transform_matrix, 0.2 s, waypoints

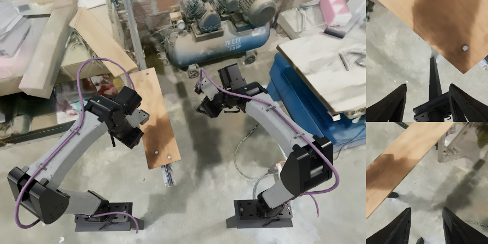R 352 -82 929, 29 58 -76, 82 -55 -11, 38. L 231 182 913, 11 -2 -99, -58 -81 -4, 51. Camera -90 -15 1625, 47 1 -88, -2 -100 -2
right matrix: 0.486 0.825 0.290 0.352 0.592 -0.555 0.585 -0.082 0.643 -0.112 -0.757 0.929; gripper: 0.038
left matrix: 0.809 -0.578 0.109 0.231 -0.580 -0.815 -0.023 0.182 0.102 -0.045 -0.994 0.913; gripper: 0.051

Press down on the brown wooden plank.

right matrix: 0.335 0.916 0.221 0.358 0.614 -0.390 0.686 -0.041 0.715 -0.094 -0.693 0.932; gripper: 0.029
left matrix: 0.771 -0.635 0.055 0.225 -0.636 -0.771 0.019 0.168 0.031 -0.049 -0.998 0.906; gripper: 0.043
